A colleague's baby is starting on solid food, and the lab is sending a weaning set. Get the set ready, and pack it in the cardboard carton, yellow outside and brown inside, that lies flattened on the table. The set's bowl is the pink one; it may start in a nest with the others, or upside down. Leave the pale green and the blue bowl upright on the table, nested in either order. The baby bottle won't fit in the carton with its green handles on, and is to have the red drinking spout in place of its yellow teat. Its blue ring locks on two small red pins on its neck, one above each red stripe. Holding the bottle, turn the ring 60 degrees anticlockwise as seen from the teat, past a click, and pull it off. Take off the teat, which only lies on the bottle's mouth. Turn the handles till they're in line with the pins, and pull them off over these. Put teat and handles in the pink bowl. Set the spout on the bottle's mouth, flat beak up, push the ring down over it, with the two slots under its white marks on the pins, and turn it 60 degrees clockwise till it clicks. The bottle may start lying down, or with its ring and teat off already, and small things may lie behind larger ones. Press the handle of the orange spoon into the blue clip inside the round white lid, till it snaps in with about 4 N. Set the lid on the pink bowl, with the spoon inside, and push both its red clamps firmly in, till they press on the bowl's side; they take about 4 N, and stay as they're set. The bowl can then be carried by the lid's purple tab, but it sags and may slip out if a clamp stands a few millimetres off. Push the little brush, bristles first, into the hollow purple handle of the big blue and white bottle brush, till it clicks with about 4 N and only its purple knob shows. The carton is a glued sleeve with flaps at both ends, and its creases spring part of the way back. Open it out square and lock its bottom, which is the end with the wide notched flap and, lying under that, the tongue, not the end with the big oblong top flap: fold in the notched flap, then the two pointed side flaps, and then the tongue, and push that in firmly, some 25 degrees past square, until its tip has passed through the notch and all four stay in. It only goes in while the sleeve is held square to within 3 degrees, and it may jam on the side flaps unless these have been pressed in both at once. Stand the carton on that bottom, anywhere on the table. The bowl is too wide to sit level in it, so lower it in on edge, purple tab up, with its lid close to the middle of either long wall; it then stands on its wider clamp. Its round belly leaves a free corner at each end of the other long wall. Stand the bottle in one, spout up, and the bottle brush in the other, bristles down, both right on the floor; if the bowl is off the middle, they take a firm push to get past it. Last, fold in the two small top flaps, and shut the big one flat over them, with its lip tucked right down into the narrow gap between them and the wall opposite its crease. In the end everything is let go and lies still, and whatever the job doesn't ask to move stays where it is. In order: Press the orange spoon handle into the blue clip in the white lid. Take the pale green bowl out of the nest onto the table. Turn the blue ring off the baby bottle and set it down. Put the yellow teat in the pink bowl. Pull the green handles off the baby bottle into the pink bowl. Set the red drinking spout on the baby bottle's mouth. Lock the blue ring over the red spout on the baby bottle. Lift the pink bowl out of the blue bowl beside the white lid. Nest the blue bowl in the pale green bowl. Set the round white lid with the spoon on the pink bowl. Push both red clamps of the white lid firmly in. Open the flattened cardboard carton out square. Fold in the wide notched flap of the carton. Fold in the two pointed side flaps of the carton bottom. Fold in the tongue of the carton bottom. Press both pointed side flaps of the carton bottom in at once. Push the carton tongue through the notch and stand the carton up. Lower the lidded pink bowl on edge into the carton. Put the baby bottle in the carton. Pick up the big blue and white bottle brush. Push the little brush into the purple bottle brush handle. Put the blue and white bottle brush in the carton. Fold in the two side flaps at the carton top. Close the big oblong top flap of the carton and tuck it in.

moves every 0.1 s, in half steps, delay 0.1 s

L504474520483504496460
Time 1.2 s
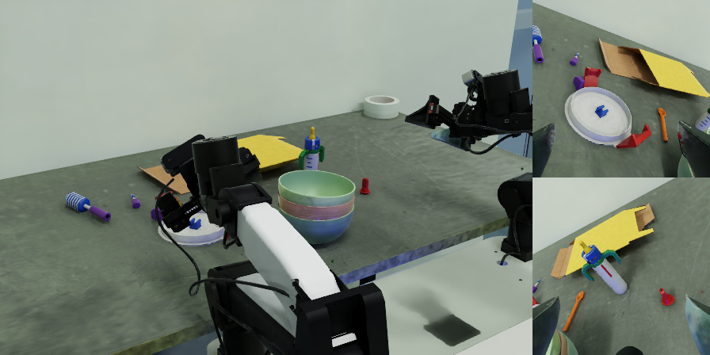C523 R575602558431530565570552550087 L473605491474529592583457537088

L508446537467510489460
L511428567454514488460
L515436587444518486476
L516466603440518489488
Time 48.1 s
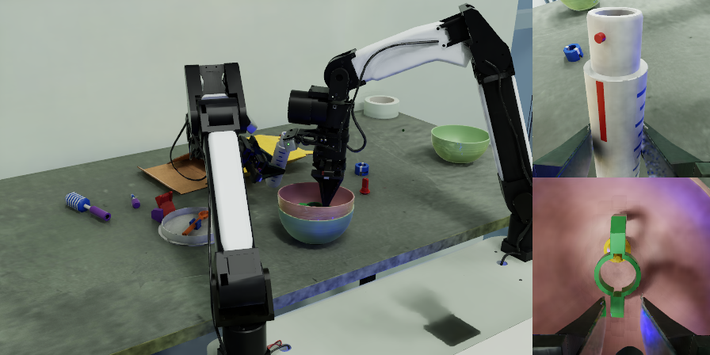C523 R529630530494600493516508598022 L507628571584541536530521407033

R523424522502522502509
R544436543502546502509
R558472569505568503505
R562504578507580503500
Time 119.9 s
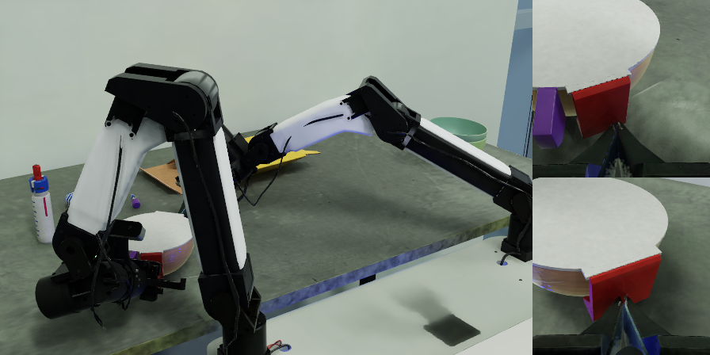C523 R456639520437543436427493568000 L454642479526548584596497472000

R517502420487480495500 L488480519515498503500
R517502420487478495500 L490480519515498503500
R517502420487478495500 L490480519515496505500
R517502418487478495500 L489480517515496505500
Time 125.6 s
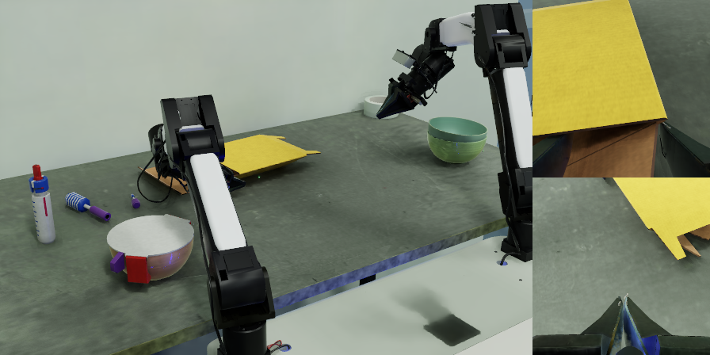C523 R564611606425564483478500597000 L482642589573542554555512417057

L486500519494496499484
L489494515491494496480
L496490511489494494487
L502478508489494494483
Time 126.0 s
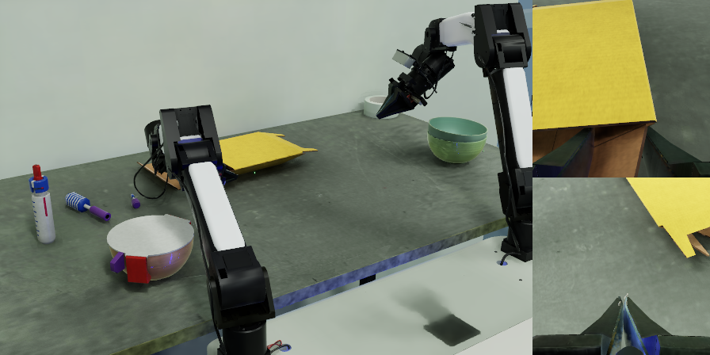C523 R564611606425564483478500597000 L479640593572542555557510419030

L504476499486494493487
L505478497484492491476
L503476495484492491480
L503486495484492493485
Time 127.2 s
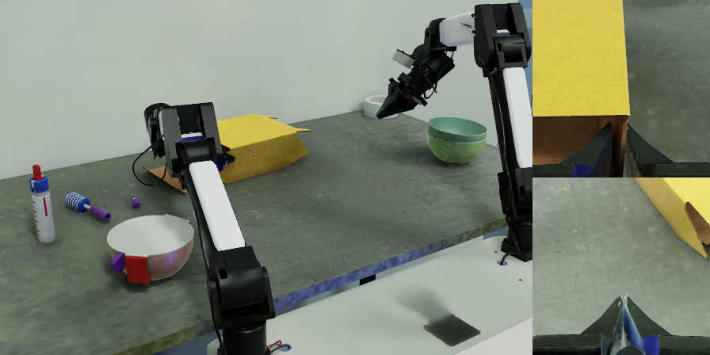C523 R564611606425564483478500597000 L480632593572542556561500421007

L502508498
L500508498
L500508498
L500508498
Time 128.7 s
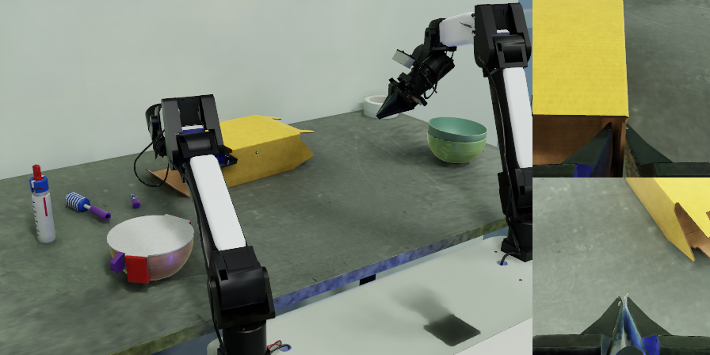C523 R564611606425564483478500597000 L482632588573544552560497420007

L542490431506526501495
L544490429508528500495
L544492429509530502495
L544492429507530503495
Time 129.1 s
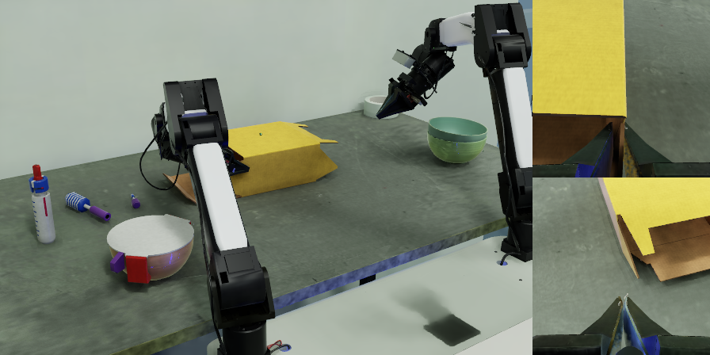C523 R564611606425564483478500597000 L490632575580544540547495412006

L541492427507528503495
L541492427509528502496
L535496437509526502496
L533498444509524504496
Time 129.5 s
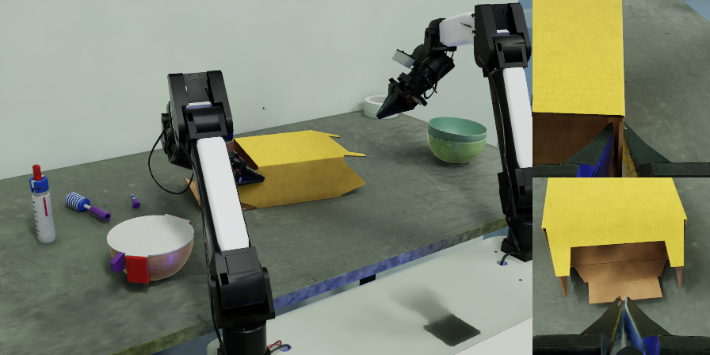C523 R564611606425564483478500597000 L498632561587543526531494405005

L517498468509514504496
L506498489510506506496
L497498503510502506496
L495498507510502506496
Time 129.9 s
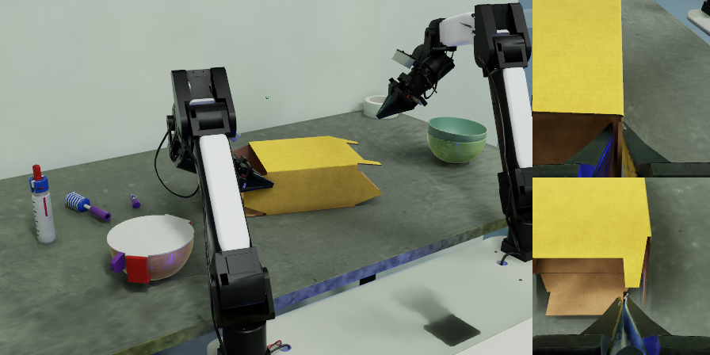C523 R564611606425564483478500597000 L502632554589542519524494403005

L493498508510502506496
L495498507510502506497
L495498507507502505497
L495498507507500505497
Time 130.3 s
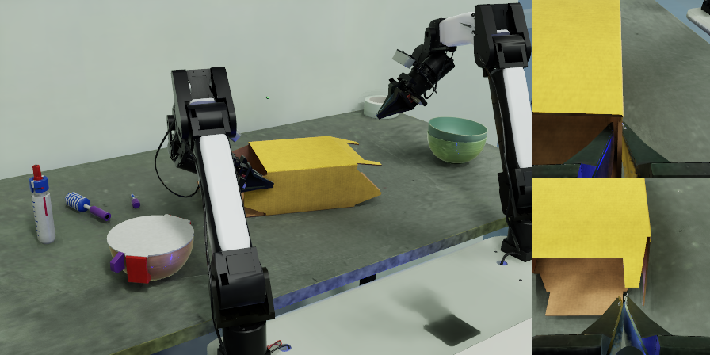C523 R564611606425564483478500597000 L502632555588542519524495403004

L497498505
L497498503
hold
hold
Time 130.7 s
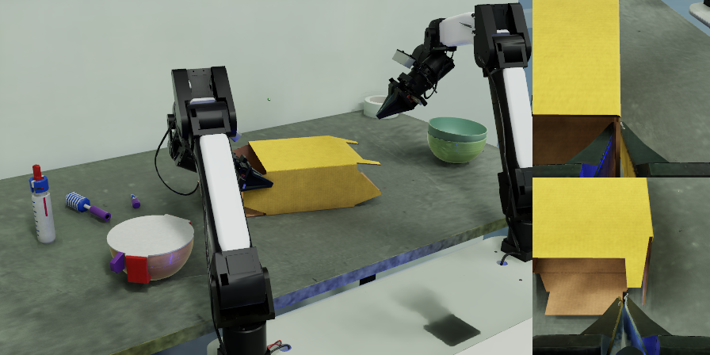C523 R564611606425564483478500597000 L502632555588543520523498403003

L498498500500500500514
L498498500500500500507
L500494502
L503488505505500493500
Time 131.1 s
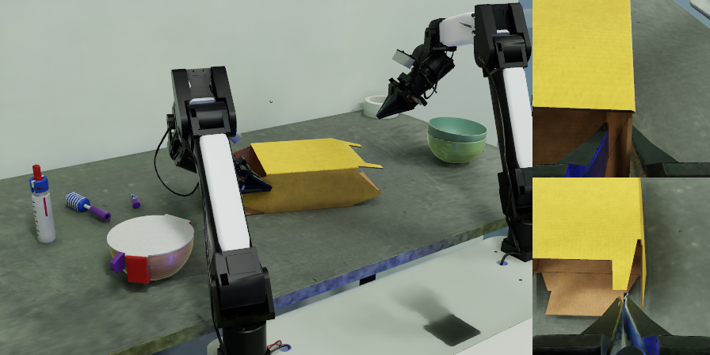C523 R564611606425564483478500597000 L501633554586547519523496403011

L505488505505500493500
L505488503503500493500
L503492503
L513502505
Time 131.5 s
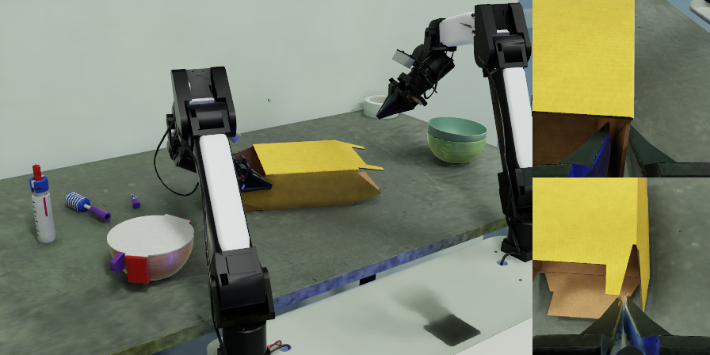C523 R564611606425564483478500597000 L501632555587544520524497403010

L526512505
L521510504500500500491
L511504502498500502491
L501504496495500503493
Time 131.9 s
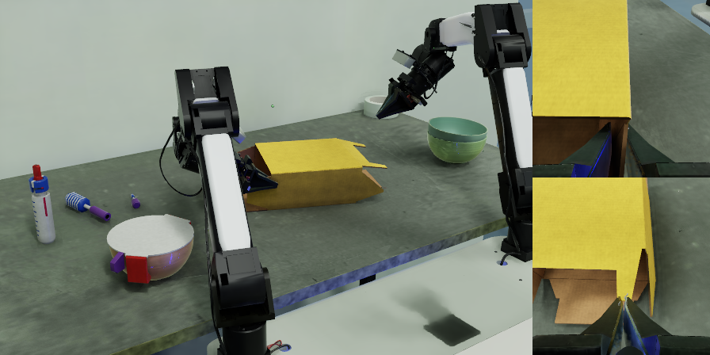C523 R564611606425564483478500597000 L504632557588542521523501403008

L499504494493498504494
L499504494493498504494
L499504494493498504494
L499506494493500504494
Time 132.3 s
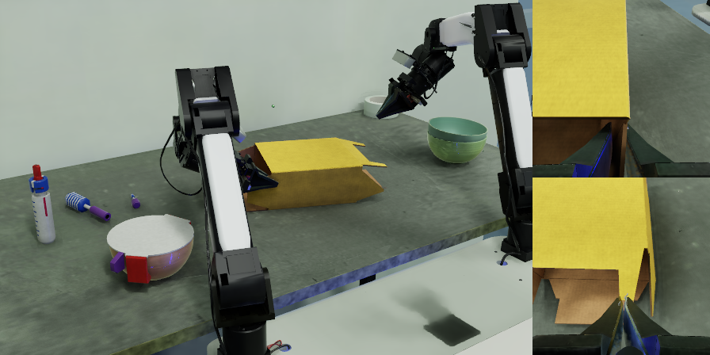C523 R564611606425564483478500597000 L504632557588542521523501403007

L499506494493500504494
L499508494495500503494
L499508496
L499508496
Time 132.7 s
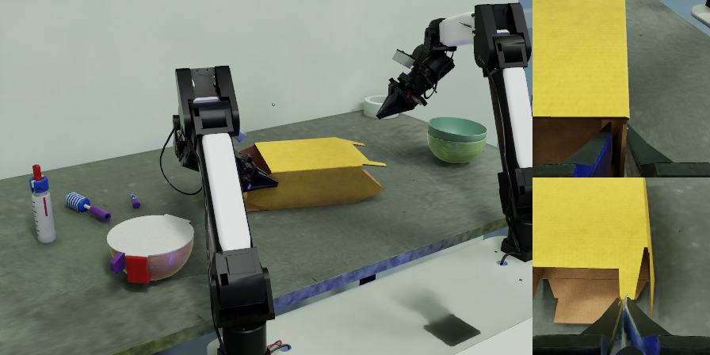C523 R564611606425564483478500597000 L504632556588542521523499403007

L500506498
L500504498
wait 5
L500496498
L500488498
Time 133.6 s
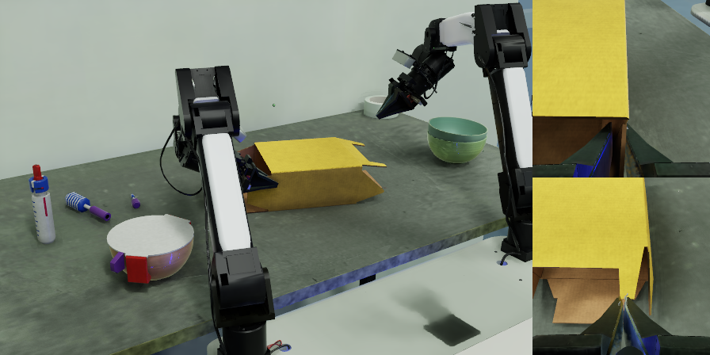C523 R564611606425564483478500597000 L504632556588543520523499403007

L500490500
L500490502
L501492504
L501492504
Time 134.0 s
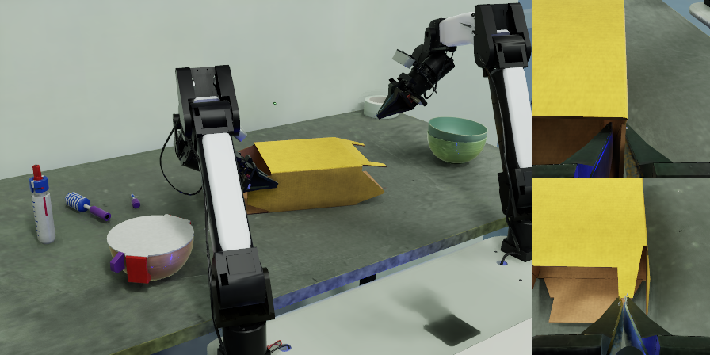C523 R564611606425564483478500597000 L504632555588544519523497403006

L501490504
L501490504
L501492504
L500494502
L500494502
L500494502
L500496502
L500496502
L500496502
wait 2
L500498508
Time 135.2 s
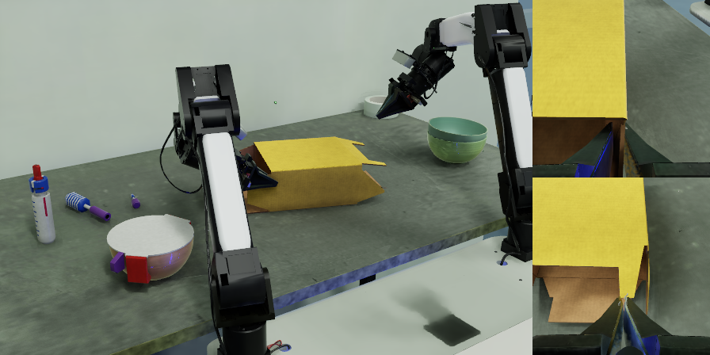C523 R564611606425564483478500597000 L504631556587544520523498403006

L498496517
L496502519
L496508517
L496510511
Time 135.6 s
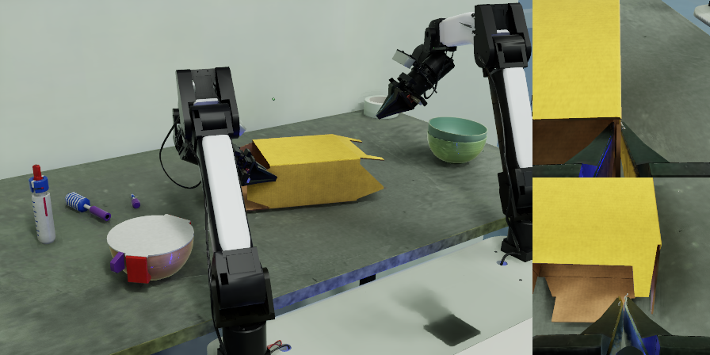C523 R564611606425564483478500597000 L504630559588543520523500403003

L498508502
L500508498
L500508498
L500508500
L500508500
L500508498
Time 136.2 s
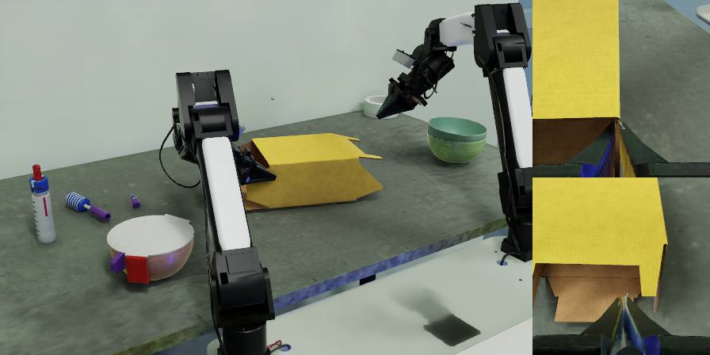C523 R564611606425564483478500597000 L503630560588543520523499403003

L500506498
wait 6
R472514510501500496500
R444528523502500491500
R433542529502500489500
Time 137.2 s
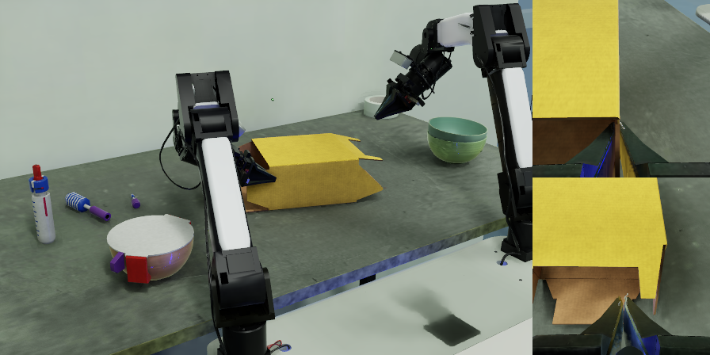C523 R561613607426565483477500597000 L503631560588543520523499403003

R439548530500502490500
R470556523500504498500
R490558512499502506500
R491556506498502517500
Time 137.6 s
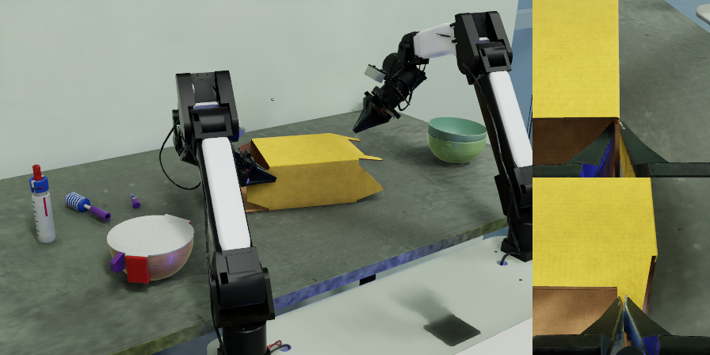C523 R552623610429569482477502597000 L503631560588543520523499403003

R480552502496500528500
R465544499496500529500
R454538496496500529500
R443526494496500529500
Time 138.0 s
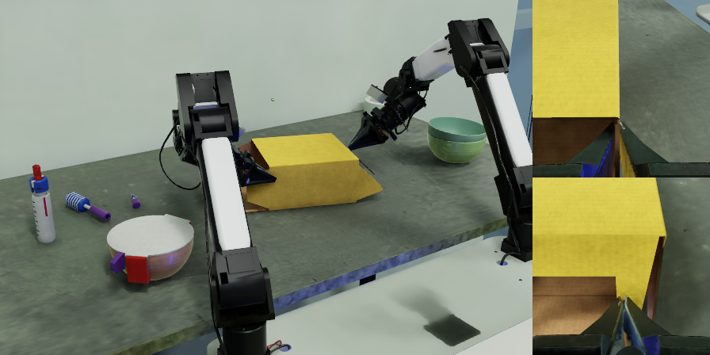C523 R548633610420557480477502597000 L503631560588543520523498403003

R437514491496500529500
R482500502498500517500
R529490512499500506500
R572484519502500498500 L502498502
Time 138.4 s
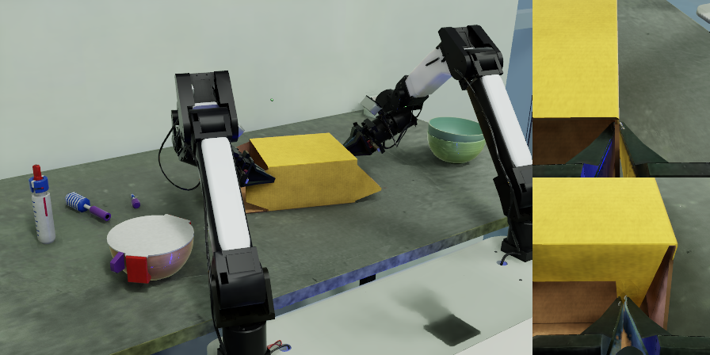C523 R542636609413546480478501597000 L503631560588544520523498403003

R593488525502500491500
R570520548503498493500
R541556567501496494500
R494554536
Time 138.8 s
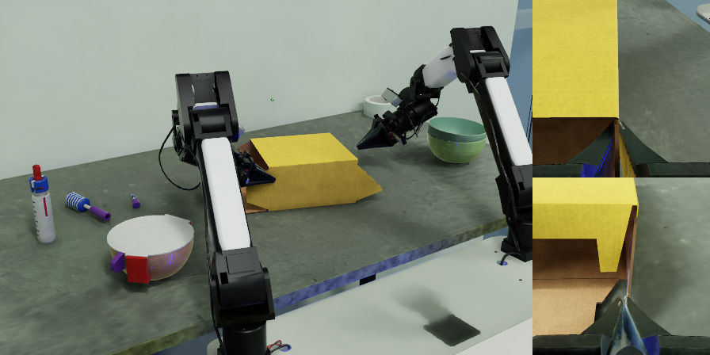C523 R555636618414548481479500598000 L503631560588544520523498403003

R463530500
R459506474
R473500459
R488494454
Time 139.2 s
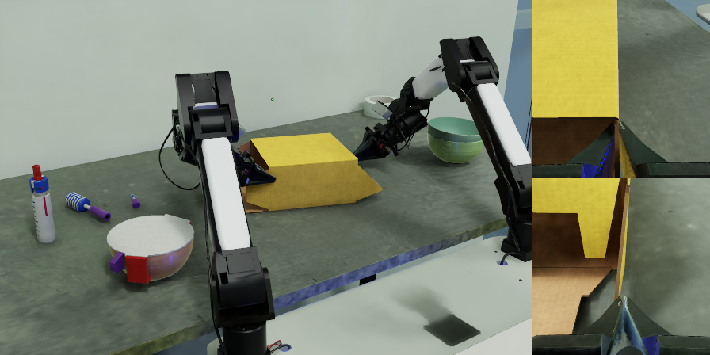C523 R551642616416549478476502597000 L503631560588544520523498403003

R487496450
R473496453
R463496455
R466496465
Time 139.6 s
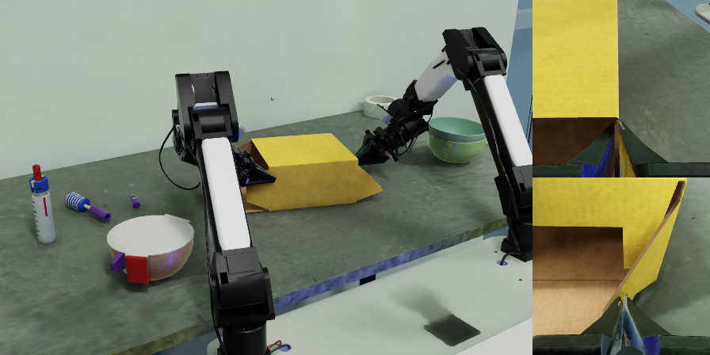C523 R548642608416550481478500598000 L503631560588544520523498403003

R476494477
R527494494
R571496507
R591496486
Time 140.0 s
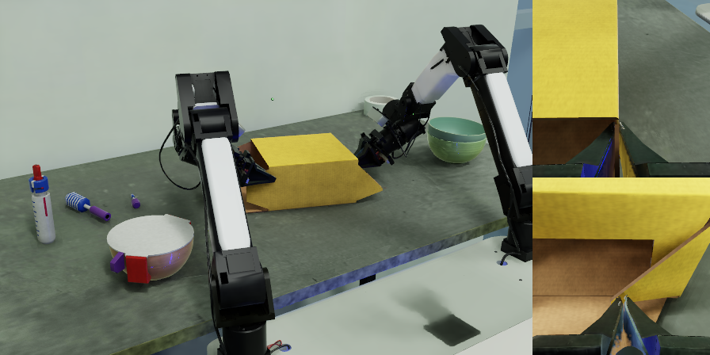C523 R548642604416550480478501597000 L503631560588544520523498403003

R582498455
R553494413
R536490396
R529490389503498505500
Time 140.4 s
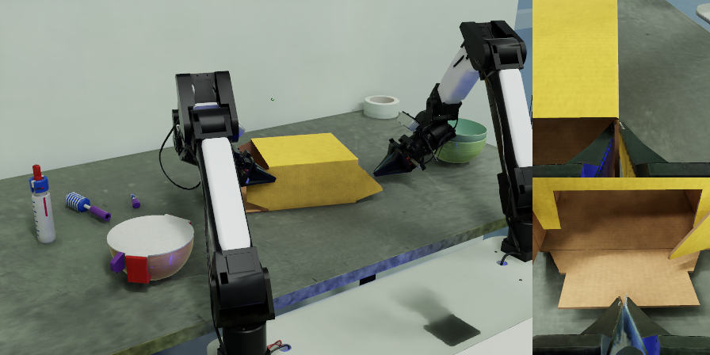C523 R563643592416551479478504597000 L503631560588544520523498403003

R530492393505500505500
R511492410
R490492426
R465494471
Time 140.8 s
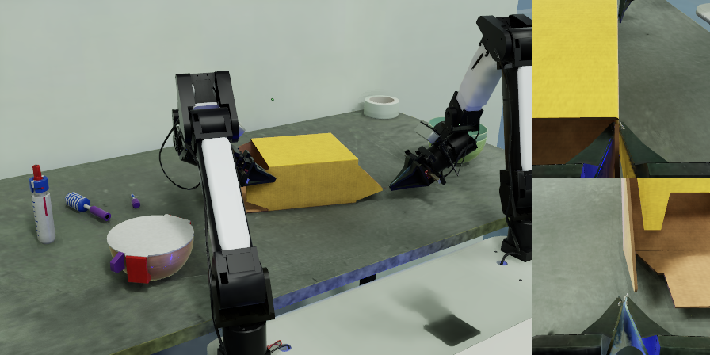C523 R567642571416550479477503597000 L503631560588544520523498403003

R450496505
R455496537
R466498552
R466498552
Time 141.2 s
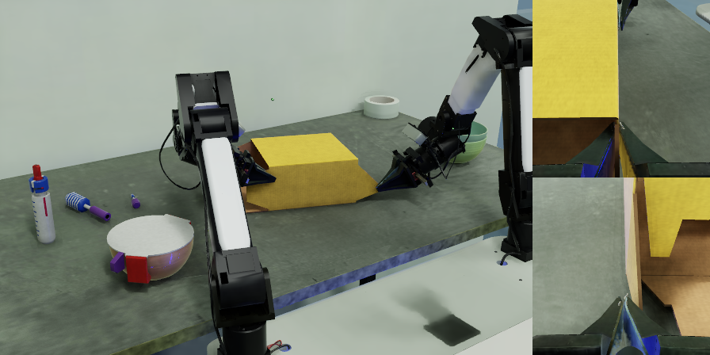C523 R559642572415549479477501597000 L503631560588544520523498403003

R458498544
R448496532
R444496523
R486496521
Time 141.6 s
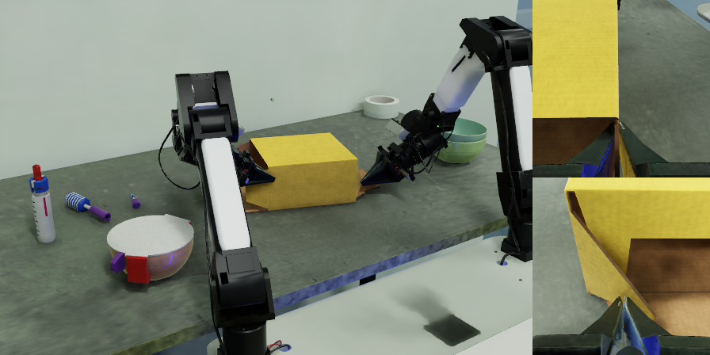C523 R551642579416550479477502597000 L503631560588544520523499403003

R530496524 L506498499
R571498534 L508498498
R587500534499498504500
R557496553497496513540
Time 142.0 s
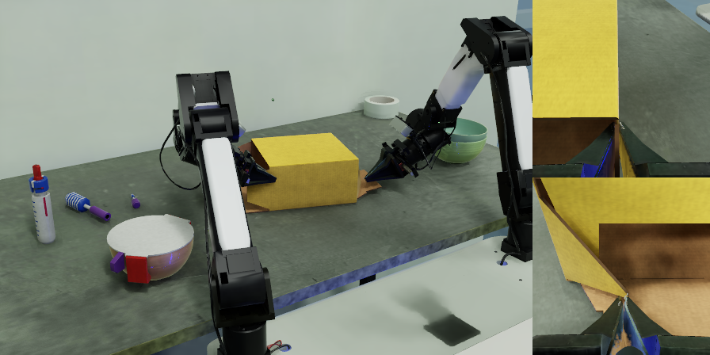C523 R558642586415550481479501598000 L504631560588544520523498403003

R519492569496496521540
R499492543500496518540
R501492512500498508540
R500494498499500504540
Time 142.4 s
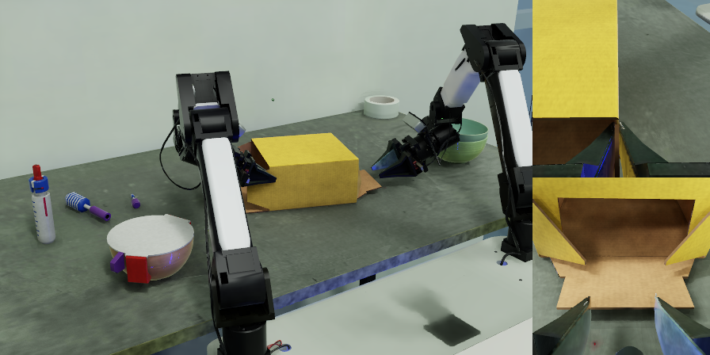C523 R563642596412543479478501597050 L504631560588544520523498403003

R498496500500500502529
R498498500500500502513
hold
hold
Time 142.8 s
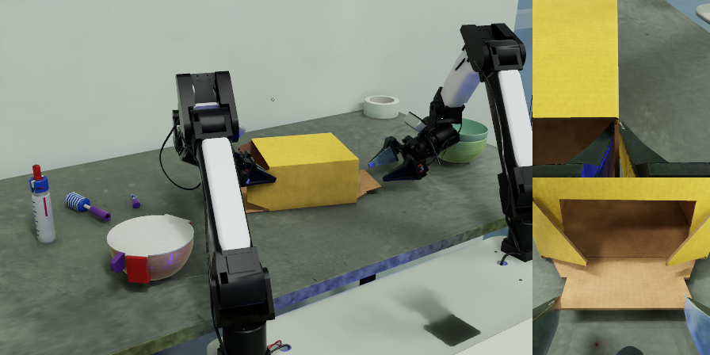C523 R563642596412542479477501597086 L503631560588544520523498403003

hold
hold
hold
R476502493
R450504486
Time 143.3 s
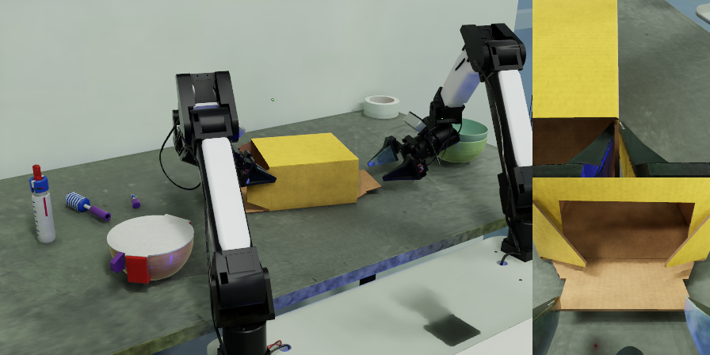C523 R562642595412542479477501597086 L503631560588544520523498403003

R433504484
R434504488
R445502494
R456500497
